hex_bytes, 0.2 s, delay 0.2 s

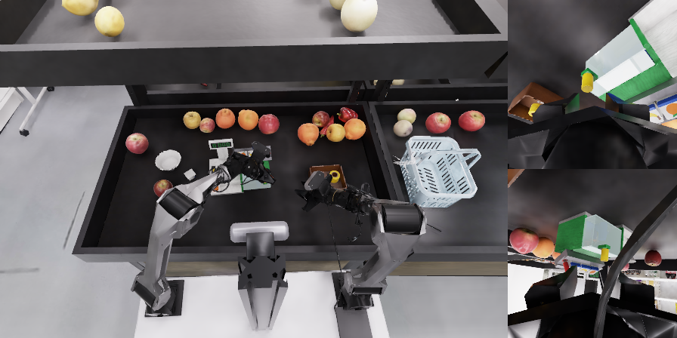R 151 909 502, -64 54 55, -61 9 -79, 37. L 13 926 575, 31 88 36, -78 2 63, 36. Camera 1084, -2 84 54, 100 2 0

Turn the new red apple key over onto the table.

71A8F37537DF71474C8FA8A094D80181783D84C932
